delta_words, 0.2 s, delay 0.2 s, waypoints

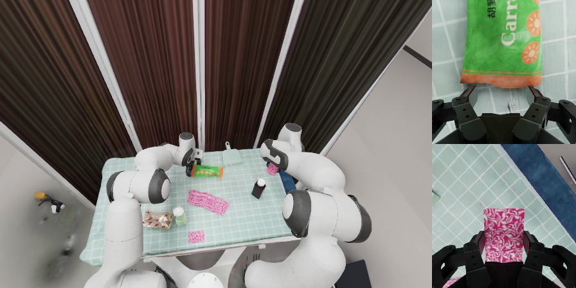R 348 969 636, -3 100 1, 82 3 -57, 52. L -140 1143 720, -1 100 -2, -6 -2 -100, 68. Camera 1161, 2 77 64, 100 -2 0

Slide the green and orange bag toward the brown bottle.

R right 10 down 50 away 10 tipaway 2 ccw 1 tipleft 3 close 1 L right 40 away 5 cw 1 open 1
